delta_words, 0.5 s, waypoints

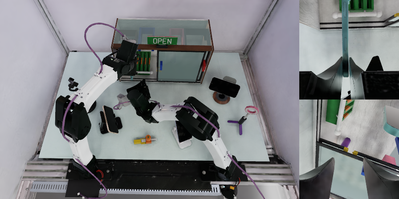R -43 841 589, -15 31 94, -23 -94 27, 44. L -106 752 612, 6 70 71, 100 -1 -7, 10. Camera 955, -2 86 51, 100 2 0

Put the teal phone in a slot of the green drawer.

R right 25 down 51 away 67 tipaway 8 cw 13 tipleft 9 open 1 L left 5 down 5 near 4 tipnear 1 ccw 1 tipleft 1 close 10
